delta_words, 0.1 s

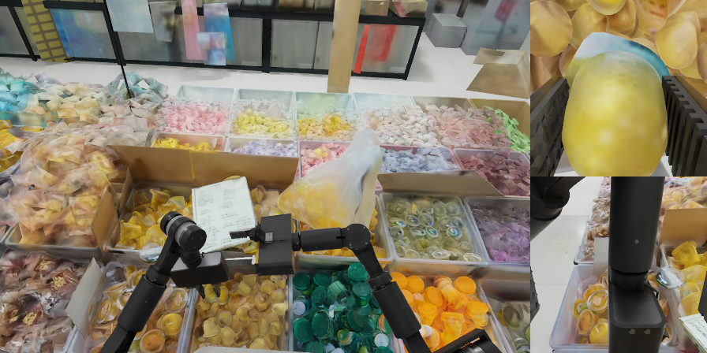R -55 691 495, -97 23 4, 4 -1 100, 69. L -126 910 503, 23 97 -6, 97 -23 2, 36. Camera 1006, 2 68 73, 100 -3 0

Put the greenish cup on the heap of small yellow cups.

R tipaway 0 L left 7 down 48 near 12 tipaway 2 cw 3 tipleft 10 close 6
